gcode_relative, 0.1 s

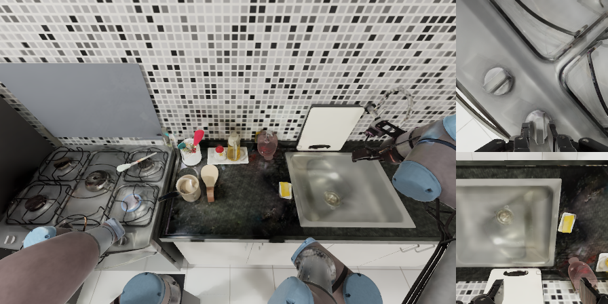R 373 -397 451, 45 0 -89, 0 100 1, 87. L 201 649 66, 24 1 -97, 73 -65 18, 25. Camera -49 71 1006, 63 1 -78, 1 -100 0

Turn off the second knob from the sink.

T2 G91 G1 X0.4 Y0.0 Z-0.9 A0.0 B0.0 C0.0 S23.7
